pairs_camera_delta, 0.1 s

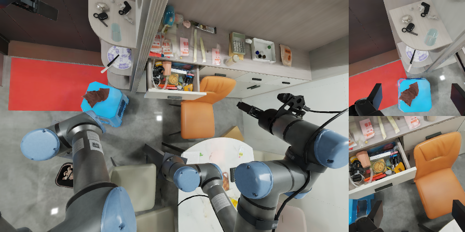R 301 -34 585, -17 -37 91, 89 35 30, 87. L -361 -291 365, -15 -39 91, 89 34 29, 88. Camera 1086, 34 -8 -94

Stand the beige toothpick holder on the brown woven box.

R: position x=+3 y=-9 z=-1
